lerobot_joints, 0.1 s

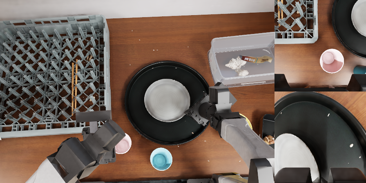R joints 2 82 32 -10 -11 49, 276 -169 36, 49 22 -85, -56 -66 -49, 4. L joints -49 57 56 -72 -14 -48, 117 127 172, 37 -4 -93, 2 -100 5, 37. Camera 37 17 902, 36 1 -93, -3 -100 -2
{"right_j1.pos": 1.9, "right_j2.pos": 82.0, "right_j3.pos": 31.8, "right_j4.pos": -9.6, "right_j5.pos": -11.5, "right_j6.pos": 48.7, "right_grip.pos": 5, "left_j1.pos": -48.7, "left_j2.pos": 57.2, "left_j3.pos": 55.8, "left_j4.pos": -72.2, "left_j5.pos": -14.3, "left_j6.pos": -48.0, "left_grip.pos": 50}

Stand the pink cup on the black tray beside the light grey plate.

{"right_j1.pos": 1.8, "right_j2.pos": 82.4, "right_j3.pos": 32.0, "right_j4.pos": -8.7, "right_j5.pos": -11.6, "right_j6.pos": 48.6, "right_grip.pos": 0, "left_j1.pos": -48.7, "left_j2.pos": 57.2, "left_j3.pos": 55.8, "left_j4.pos": -72.2, "left_j5.pos": -14.3, "left_j6.pos": -48.0, "left_grip.pos": 50}
